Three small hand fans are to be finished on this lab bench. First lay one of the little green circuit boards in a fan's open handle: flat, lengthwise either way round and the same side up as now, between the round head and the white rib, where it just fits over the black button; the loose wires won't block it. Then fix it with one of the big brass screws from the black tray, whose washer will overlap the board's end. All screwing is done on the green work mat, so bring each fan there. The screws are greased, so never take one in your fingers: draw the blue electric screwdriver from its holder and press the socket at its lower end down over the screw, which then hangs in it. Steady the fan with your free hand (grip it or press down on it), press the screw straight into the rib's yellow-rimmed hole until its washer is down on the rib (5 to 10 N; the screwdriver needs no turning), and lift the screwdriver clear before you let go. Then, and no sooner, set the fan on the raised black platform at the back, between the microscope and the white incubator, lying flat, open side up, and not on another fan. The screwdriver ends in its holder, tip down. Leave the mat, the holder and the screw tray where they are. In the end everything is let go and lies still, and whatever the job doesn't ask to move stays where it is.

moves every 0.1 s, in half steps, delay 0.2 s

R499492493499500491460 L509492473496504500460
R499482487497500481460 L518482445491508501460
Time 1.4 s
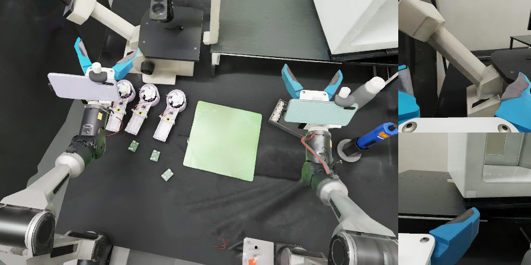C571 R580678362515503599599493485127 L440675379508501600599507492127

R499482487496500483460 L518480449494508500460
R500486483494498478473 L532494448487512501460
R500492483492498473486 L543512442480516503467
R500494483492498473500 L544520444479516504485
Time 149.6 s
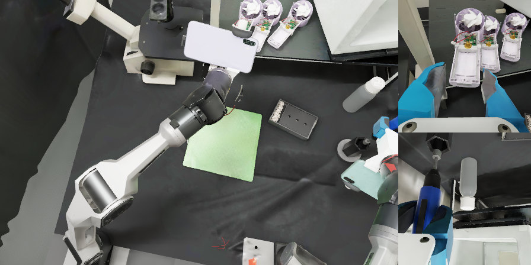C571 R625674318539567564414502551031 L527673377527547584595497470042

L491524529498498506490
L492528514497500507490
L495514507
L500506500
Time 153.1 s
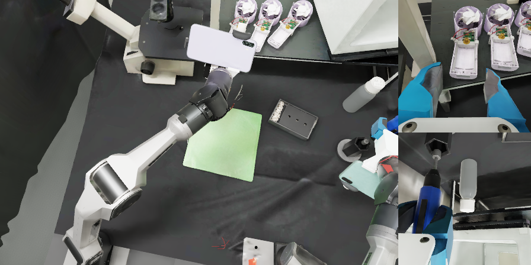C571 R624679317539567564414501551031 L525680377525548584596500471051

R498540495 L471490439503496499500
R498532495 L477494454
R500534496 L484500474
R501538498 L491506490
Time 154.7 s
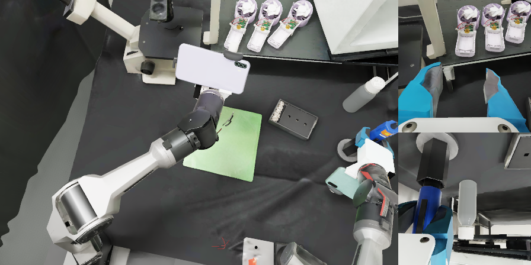C571 R625694318539566564414502551031 L520676364525547585596500472051

R500510496
R500508496
R500506496
R500506496
R500506496
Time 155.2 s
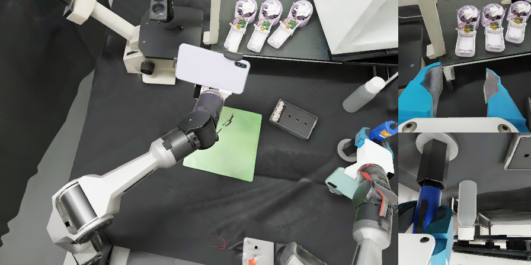C571 R625695318539566564414502551031 L520676364525547585596500472051

R499504497
hold
hold
R500500500500502500532
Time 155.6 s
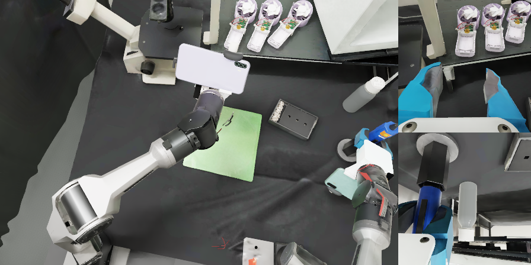C571 R625696318539566564414502551031 L520676364525547585596500472051

R500500500500500500532
R498502499500500500525
R494504498499500502506
R495506496
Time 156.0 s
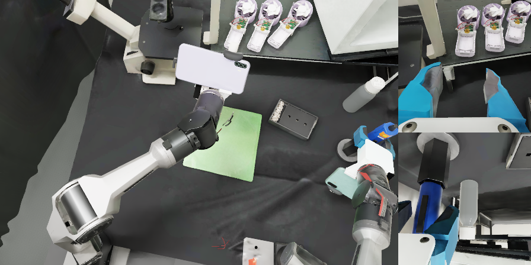C571 R626695318540565564414503551061 L520676364525547585596500472051

R495508496
R495506496
R485462479505500498500
R474418462511500494500
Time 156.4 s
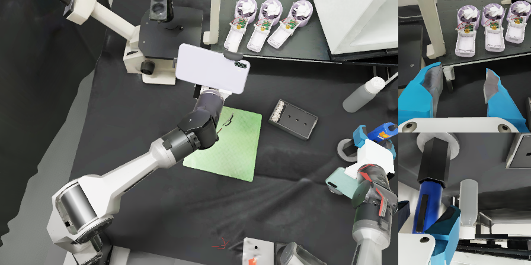C571 R626695318540565564414502551061 L520676364525547585596500472051

R467430452505500498500
R471460454497500501500
R477482461492500503500
R480488468493498501500
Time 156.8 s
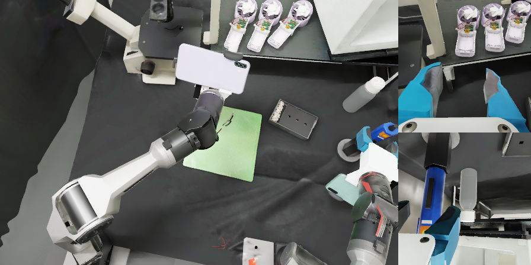C571 R621684312541562567414501552061 L520676364525547585596500472051

R484488474
R489490480496498500500
R491490484
R493490484
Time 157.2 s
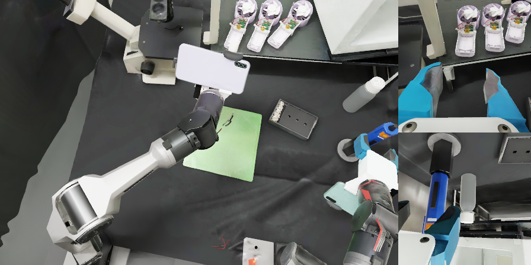C571 R618683307540564565414502551061 L520676364525547585596500472051

R493488484497500501500
R493488484
R496490488
R499492493
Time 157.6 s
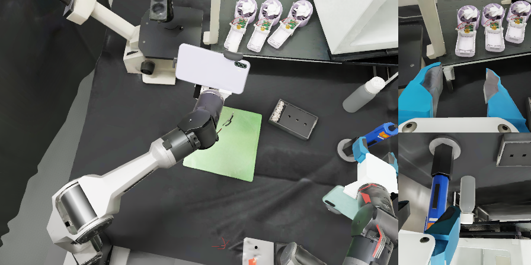C571 R617682305539566564414501551061 L520676364525547585596500472051

R501492496
R503492499
R503492499
R503492499
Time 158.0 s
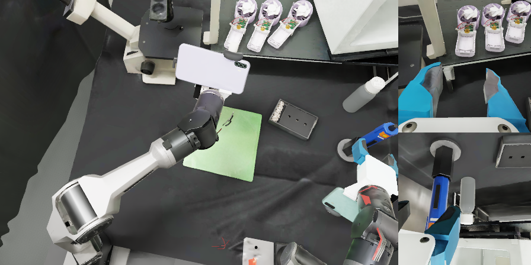C571 R616682304539566564414501551061 L520676364525547585596500472051

R503494499
R503496499
hold
hold
hold
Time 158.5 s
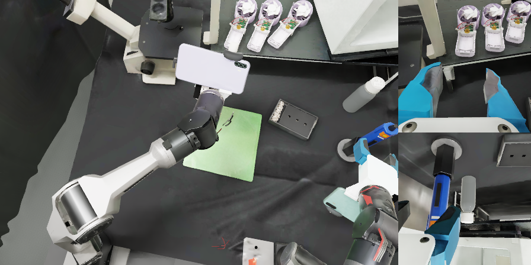C571 R617681304539566564414502551061 L520677364525547585596500472051

hold
hold
hold
hold
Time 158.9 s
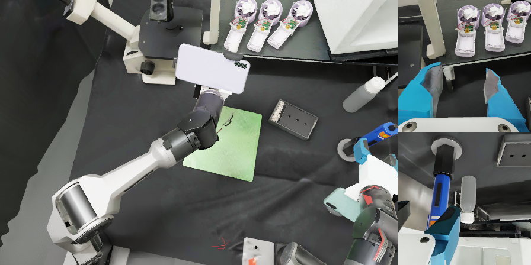C571 R617681304539566564414502551061 L520677364525547585596500472051

hold
hold
hold
hold
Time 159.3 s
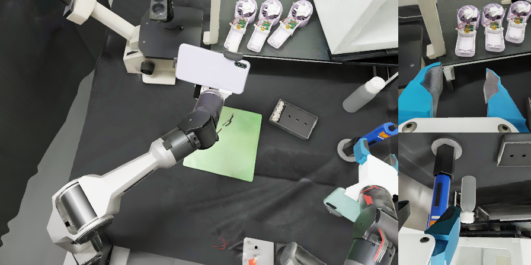C571 R617681304539566564414502551061 L520677364525547585596500472051

hold
hold
hold
hold
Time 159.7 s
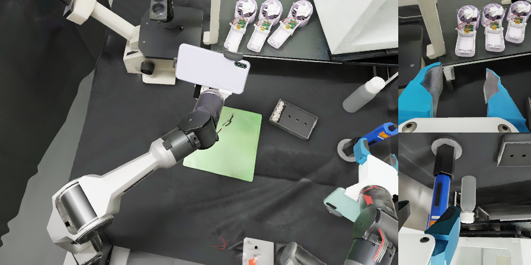C571 R617681304539566564414502551061 L520677364525547585596500472051

done
